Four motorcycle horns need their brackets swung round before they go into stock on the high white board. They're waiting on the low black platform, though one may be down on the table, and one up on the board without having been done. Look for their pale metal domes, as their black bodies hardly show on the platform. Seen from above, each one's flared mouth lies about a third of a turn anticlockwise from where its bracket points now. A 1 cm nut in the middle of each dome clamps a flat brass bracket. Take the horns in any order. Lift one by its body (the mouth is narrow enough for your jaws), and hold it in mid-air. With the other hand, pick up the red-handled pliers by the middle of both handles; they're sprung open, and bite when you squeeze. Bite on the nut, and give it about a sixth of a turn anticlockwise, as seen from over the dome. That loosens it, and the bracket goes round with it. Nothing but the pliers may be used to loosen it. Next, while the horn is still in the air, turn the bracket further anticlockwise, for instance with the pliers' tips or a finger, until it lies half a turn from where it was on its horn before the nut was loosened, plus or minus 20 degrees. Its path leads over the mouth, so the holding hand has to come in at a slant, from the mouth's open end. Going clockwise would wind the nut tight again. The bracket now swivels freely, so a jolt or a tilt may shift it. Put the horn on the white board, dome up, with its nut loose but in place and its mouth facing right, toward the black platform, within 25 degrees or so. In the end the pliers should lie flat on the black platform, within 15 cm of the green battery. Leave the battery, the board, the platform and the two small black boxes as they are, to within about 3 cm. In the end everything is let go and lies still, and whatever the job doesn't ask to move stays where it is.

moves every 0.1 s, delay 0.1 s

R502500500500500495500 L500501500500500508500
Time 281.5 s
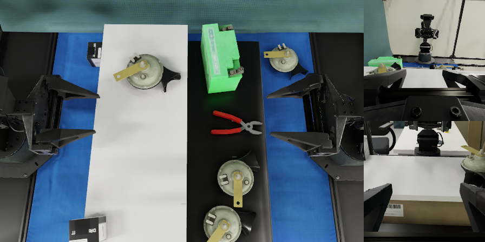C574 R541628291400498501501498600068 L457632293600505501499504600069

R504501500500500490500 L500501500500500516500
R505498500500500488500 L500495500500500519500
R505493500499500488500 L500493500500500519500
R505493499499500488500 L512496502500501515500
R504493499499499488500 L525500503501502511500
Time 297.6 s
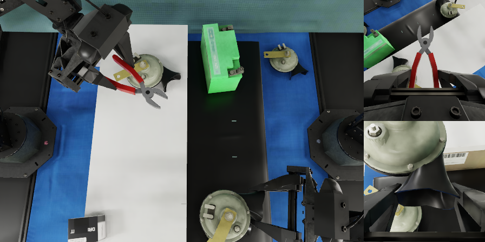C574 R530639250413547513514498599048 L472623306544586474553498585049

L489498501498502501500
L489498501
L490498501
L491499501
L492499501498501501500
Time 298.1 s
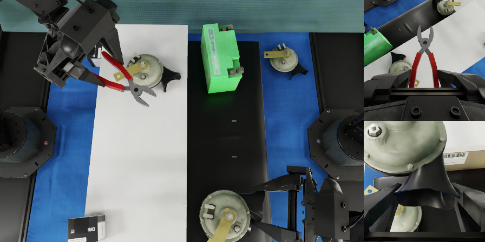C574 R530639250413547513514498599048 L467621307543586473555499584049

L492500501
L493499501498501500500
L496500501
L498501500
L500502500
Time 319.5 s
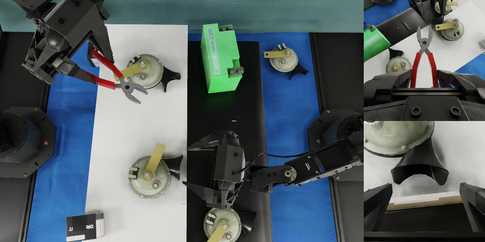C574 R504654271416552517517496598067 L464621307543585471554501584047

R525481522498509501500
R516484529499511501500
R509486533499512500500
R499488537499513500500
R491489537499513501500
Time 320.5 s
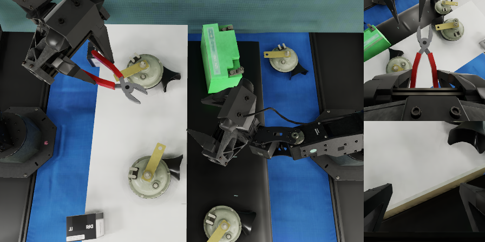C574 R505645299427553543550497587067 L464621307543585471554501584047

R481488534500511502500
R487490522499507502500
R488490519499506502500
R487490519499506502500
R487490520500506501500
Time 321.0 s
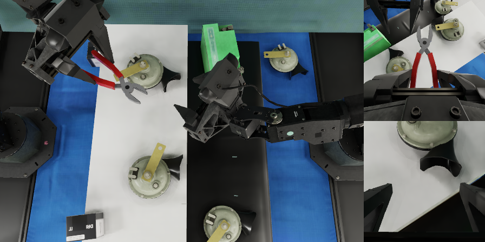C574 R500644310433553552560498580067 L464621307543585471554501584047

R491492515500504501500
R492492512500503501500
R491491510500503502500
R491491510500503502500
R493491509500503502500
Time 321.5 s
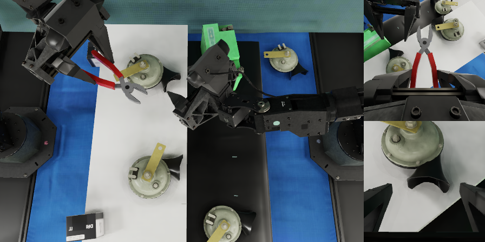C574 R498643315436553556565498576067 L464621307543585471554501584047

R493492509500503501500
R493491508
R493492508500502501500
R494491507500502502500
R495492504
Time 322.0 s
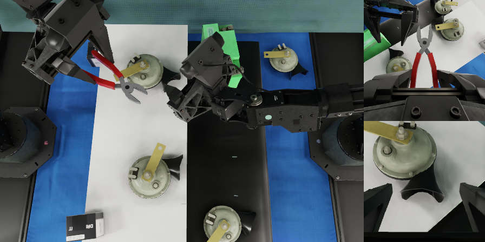C574 R496642319439553558568498573067 L464621307543585471554501584047

R496493502
R496492500
R496493501
R497492500
R497492500
R497494500
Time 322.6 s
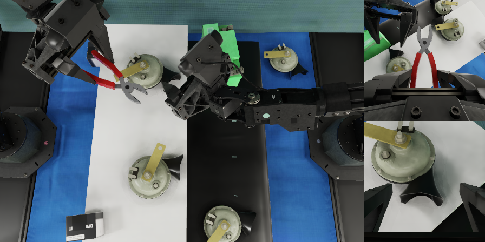C574 R496641319439553559568498573067 L464621307543585471554501584047

R498496500
R499498501
R500500501
hold
hold
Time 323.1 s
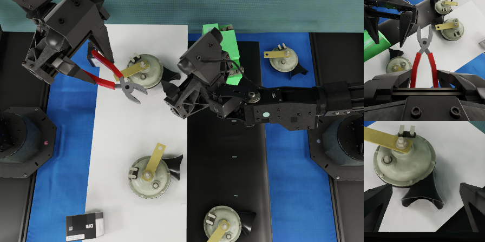C574 R495640319438552559568498573067 L464620307543585471554501584047

hold
R499512500
R498523500
R499533501
R500537502
R497533505
R494528507
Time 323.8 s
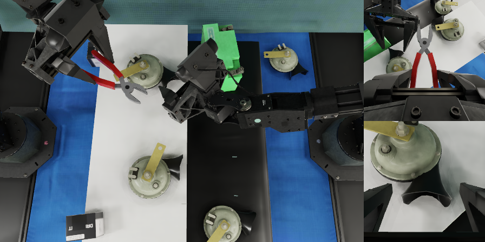C574 R493650320437552558568500573067 L464620307543585471554501584047

R492521509
R492516510
R495509506
R497502503
R499501502500500501460
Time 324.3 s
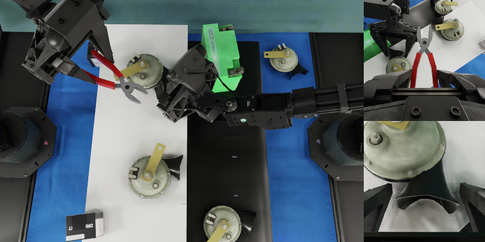C574 R490657322438553558568498574067 L464620307543585471554501584047

R499500502500500501460
R500499503500501501460
R501500503500501501460
R501500503500501501460
R501500503499501501460
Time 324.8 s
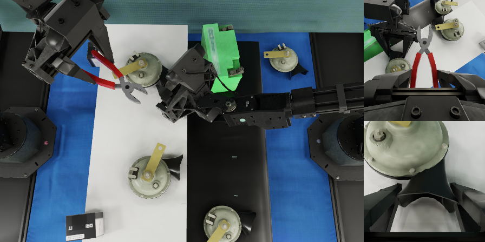C574 R489657322437552558567498574048 L464620307543585471554501584047

R502483498500498501490
R503468494500496501490
R505464483500489502490
R506463473500482505490
R507468467500478506490
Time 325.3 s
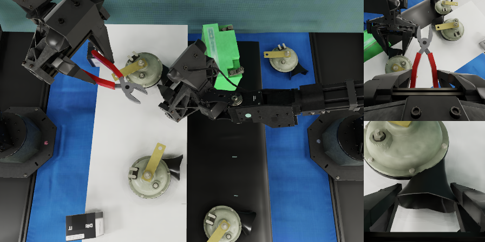C574 R490650319432553551559498581048 L464620307543585471554501584047

R509475465501477505490
R510479467501478504490
R509481471500481504490
R508483475499485504490
R506487484499491503490
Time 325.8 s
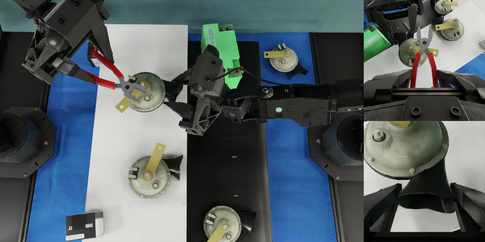C574 R493644307418550528531497595048 L464620307543585471554501584047

R505489488499493503490
R505489487499493503490
R505488488499493503490
R504488488499493503490
R504489489498494503490
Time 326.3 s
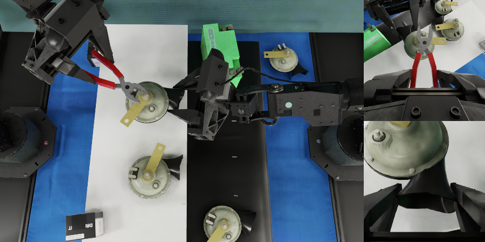C574 R494642303415549520521497598048 L464620307543585471554501584047

R504489488498494503490
R504489489498494503490
R503489491498496504490
R502490494497498504490
R502492496498499503490
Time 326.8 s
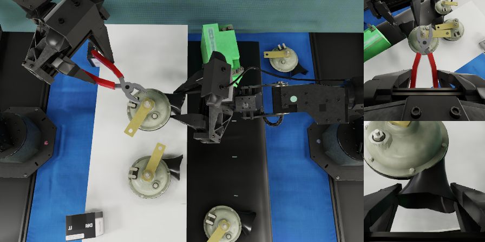C574 R495641300414549514515497599048 L464620307543585471554501584047

R502491497499499503490
R502492497499499503490
R502491497499499503490
R501494497
R501497498
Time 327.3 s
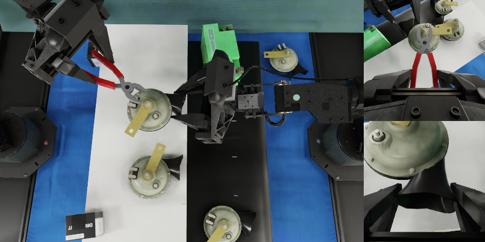C574 R495640300413548513514499599048 L464620307543585471554501584047

R500498499
hold
hold
hold
hold
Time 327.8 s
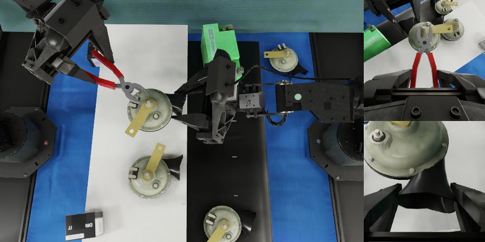C574 R496639300413548512514499599048 L464620307543585471554501584047

L505502498499502501500
L509504498499503502500
L508503496499503502500
L507503495499503501500
L508502495500503501500
L508502495499504501500
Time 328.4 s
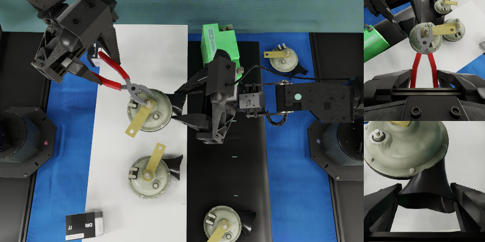C574 R496639299413548512514499599048 L467623307540586469556504583047

L507501494500504501500
L504503495
L502505495
L501504496
L499504497
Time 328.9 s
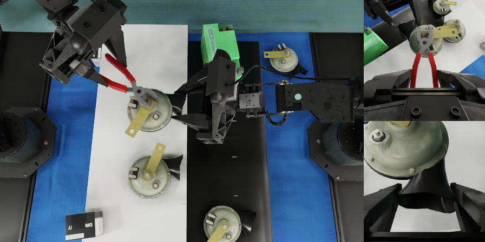C574 R496639299413548512514499599048 L469623307540586468558504582047

L499504496
L499504496
L498503496
L499503496
L499502497
L499501498
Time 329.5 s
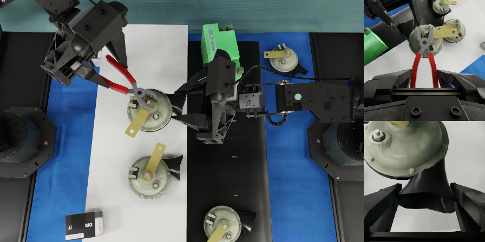C574 R496639299413548512514499599048 L469624306539586468558504581047

hold
hold
hold
hold
L499499500500500500460
L500499500500500500460
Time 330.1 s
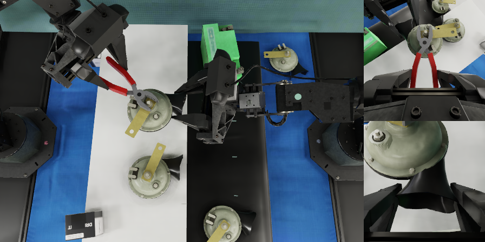C574 R496639300413548512514499599048 L469625306538587467559504581034

L500499500500499500466
L499499499500497500473
L498499497500495500473
L497499496500492500473
L496499492500486500490
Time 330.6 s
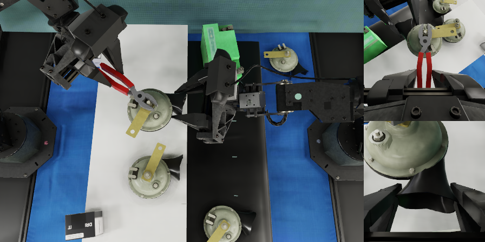C574 R496639300413547513514499599048 L468624305539587469555504583028

L494499489501481500490
L494499487502479499490
L495499486502478499490
L496499486502478499490
L498500486502479499490
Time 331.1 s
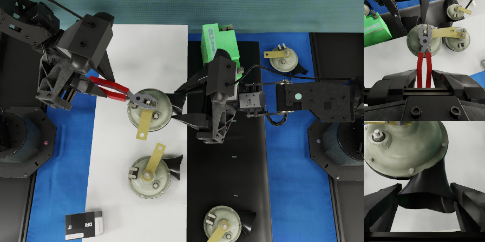C574 R496639300413547513514499599048 L466624300547587485524503597028

L499500487503479500490
L500500487503479500490
L501500487503479500490
L502500487503479499490
L502500492503487499490
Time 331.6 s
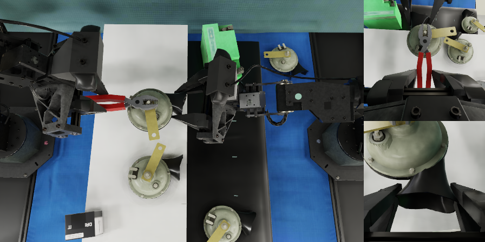C574 R496639300413547512514499599048 L466624293548587503489502599028

L503500493503489500490
L504500494503487500490
L504501494503487501490
R500502501 L504500497503492500490
L505499497502492500490
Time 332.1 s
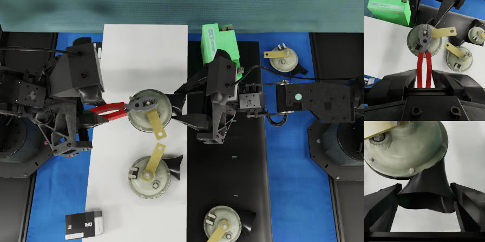C574 R496639299413547512513499599048 L466624290548587513473500596028

L505499496502490501490
L506499495502489501490
L506499495503489500490
L505500497503493500490
L504499500502497500490
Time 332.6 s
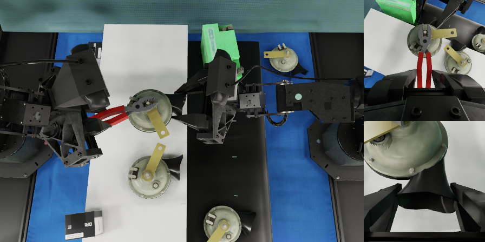C574 R496639299413547512513499599048 L467624288545587521459499591028

L503499502
L503499502
L503498502
L503498502
L503499501
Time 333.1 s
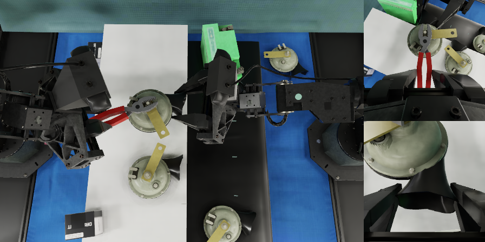C574 R496639299413547512514499599048 L467624288544587521459499591028

L503499501
L502499501
L502499501
R500501498 L502499500
L502499500
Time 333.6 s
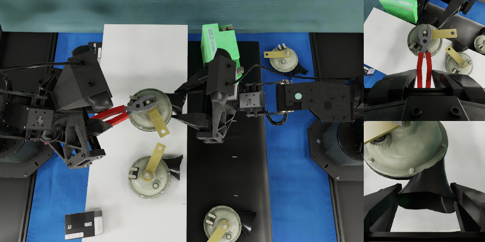C574 R496639300413547513514499599048 L467624288544587522458498591028

L502499500
hold
L502499500
L502499500
L502499500
L502499500
L502499500
L501500500501500499518
L502500500501500499518
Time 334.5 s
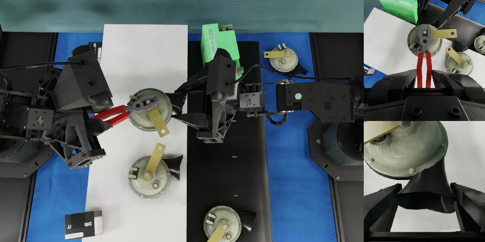C574 R496639300413547513514499599048 L468624288544587523458498591038

R500500498 L502500500500501500513
hold
L498501500
L498501500
L498500501
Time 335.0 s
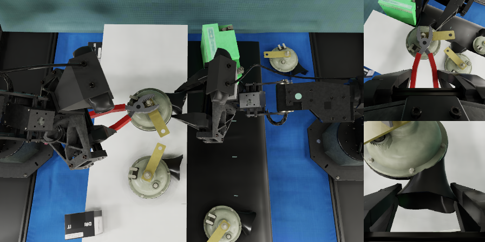C574 R496639300413547513514499599048 L468624288545587522459498591047

L498489498499499503500
L499478495498500505500
L501477487495500510500
L501483481492499515500
L500487477491499518500
L499488476491500519500
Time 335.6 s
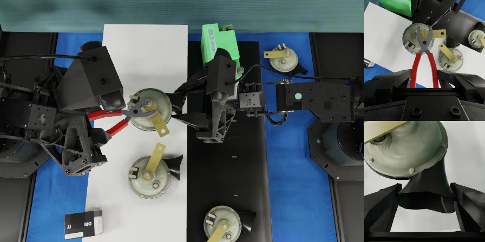C574 R496639300413547513514499599048 L468616281529595515458499591047

L499488477491500520500
L499488477490500520500
L499501485493499514500
L498514491496499508500
L502512497498499503500
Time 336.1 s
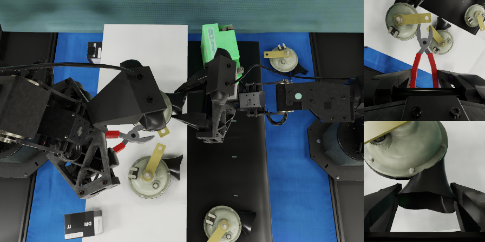C574 R496639300413547513514499599048 L468615273506600504459499591047

L505508500
L512504504
L518502507
L520500512
L519499516
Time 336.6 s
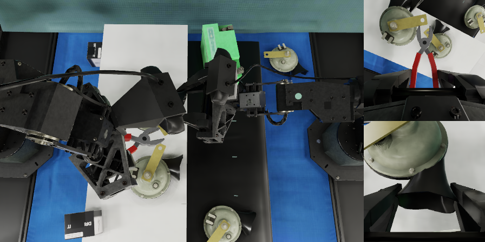C574 R496639300413547513514499599048 L474618274504600504458498591047

L515498520
L513498522
L508497524
L505498525
L500497525
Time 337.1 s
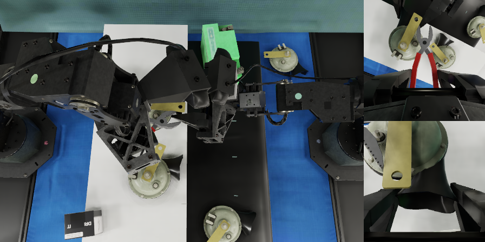C574 R496639300413547513514499599048 L480618283503600504458498591047

L496497526
L493497521
L490497517
L489495511
L489493507
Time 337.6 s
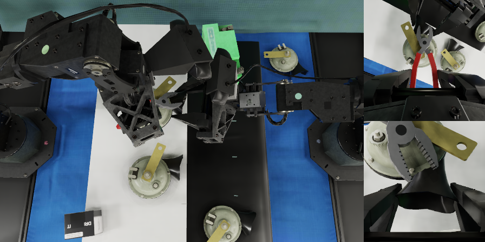C574 R496639300413547513514499599048 L480619292502600504458498591047

L491493504
L492493502
L492488499500500496500
L490481496502500493500
L489476495503500490500
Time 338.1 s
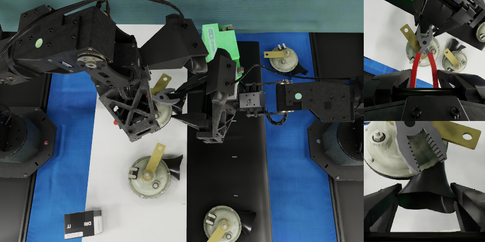C574 R496639300413547513514499599048 L479617293505600505458498591047

L489474492504500489500
L491482493502500492500
L493490496501500496500
L494494499
L494495499
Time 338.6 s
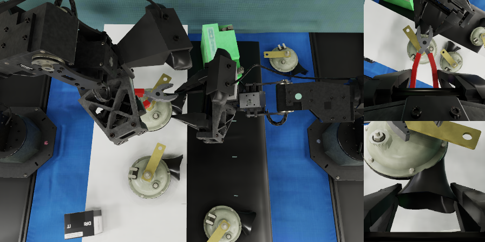C574 R496639300413547513514499599048 L478612291514599508458499591047

L494495499
L494495499
L495496499
L497498498
L498500499
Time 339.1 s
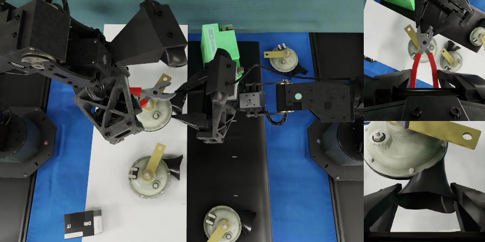C574 R496639300413547513514499599048 L477611291515599508458499591047

hold
hold
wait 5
R498502509 L487500501500504498500
R497505519 L474500501500509497500
R496507528 L466499499499513496500
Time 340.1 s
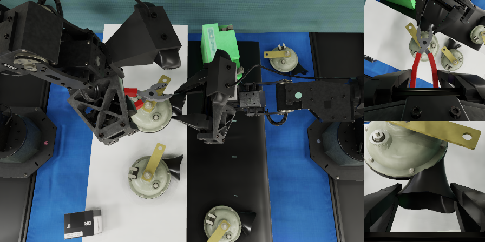C574 R495639300412547511510496599048 L473611291516598507462500592047

R496509534497503499490 L465501499499513496500
R496509533496503499490 L466506497499513497500
R495508531495503500490 L467509496500513497500
R494506530495502500490 L469513492499514497500
R493504530495502500490 L472518488499514497500
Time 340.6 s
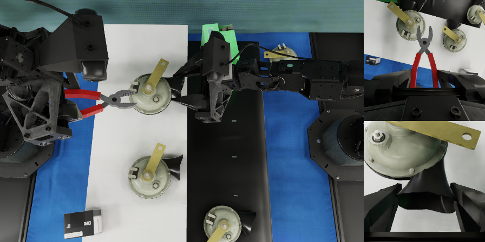C574 R494643313413548511510495599048 L456612289524597503481502598047

R493503530495502500490 L476522484499515497500
R493504530496501500490 L479524481500515497500
R493504530497501501490 L480526480500514498500
R493504530 L481526480500514498500
R493502530497500501490 L481527480500514498500
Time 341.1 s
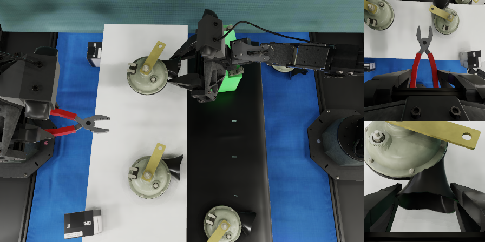C574 R493646325413549510510497599048 L444620282531595496501503600047

R494502530 L481527480500514498500
R494502530 L481527480500515498500
R494503529 L481526480500515498500
R494503529498500500490 L482526479500514499500
R494503529 L481527479500514499500
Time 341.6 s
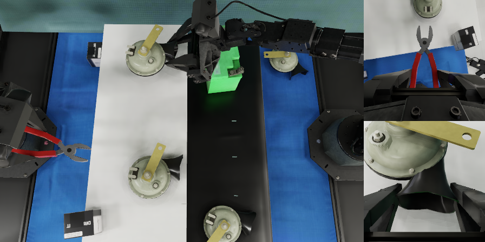C574 R491649337414550509510499599048 L434630274535593489522503598047

R494501530 L481527480500514498500
R495502530499499501490 L481527480501513498500
R495502530 L481526479501513498500
R495502530 L480527479501514499500
R496500520 L488519486502509500500
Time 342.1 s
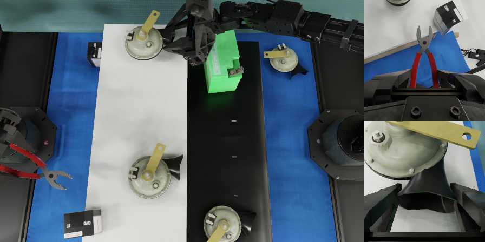C574 R489652349414550509509499600048 L423640266538590480541503591047

R497502512499500501490 L491519488502507500500
R497504507 L493520489502507500500
R496504506 L492520488502508500500
R497501505 L496515491502505501500
R498499504 L499514493502502501500
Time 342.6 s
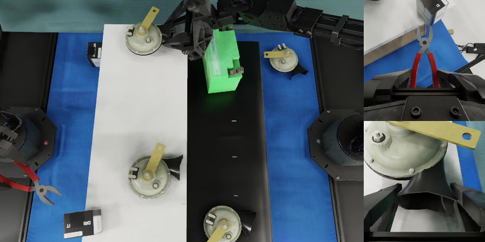C574 R488655351415551509509498600048 L418646262538589476551502586047

R498498504 L502515495503501501500
R499499504 L502515496503501502500
R499500503 L503514496503501502500
R500500503 L503514496502501502500
R500500503 L503514496502501502500
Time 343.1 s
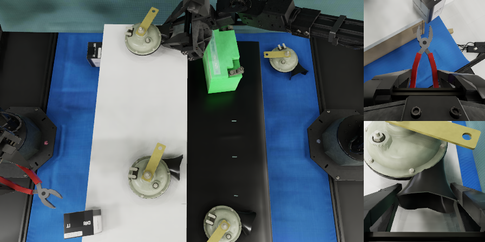C574 R488656352414550509509498600048 L418650261538589476551502586047

R500502502 L503512497502500502500
R501502502 L503509498503500502500
R501501503 L503506498503500502500
R501501502498500501522 L502506498503500502500
R501502502498500501522 L502505498503500502500
